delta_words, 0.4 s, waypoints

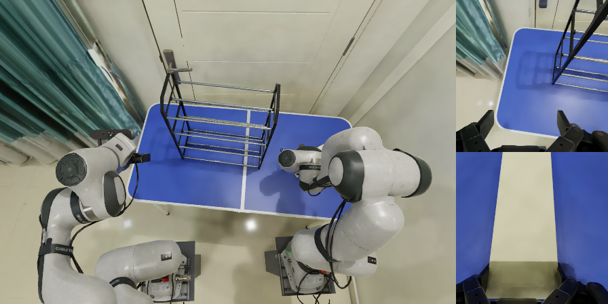R 371 1159 420, 39 90 21, 47 0 -88, 85. L -338 784 328, -2 88 47, 100 1 2, 89. Camera 1164, 1 91 40, 100 -1 0

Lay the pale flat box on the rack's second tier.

R up 5 near 1 tipaway 0 close 40
